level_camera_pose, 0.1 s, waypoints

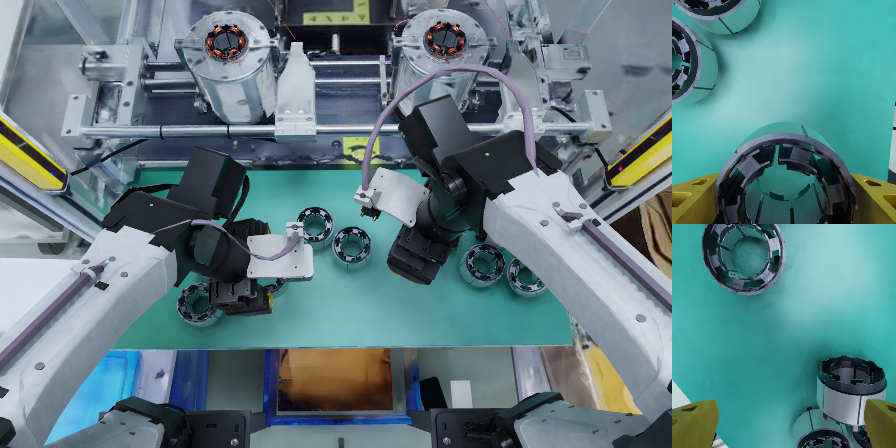R 112 607 208, -11 99 9, 45 -3 89, 75. L -98 642 164, 35 94 3, 6 1 -100, 60. Camera 722, 0 94 35, 100 0 0
R528652302489599509545497589075 L475661291535594503506501400060

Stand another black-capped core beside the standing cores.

R540651298491599508541496591076 L480657293536593512523504403018
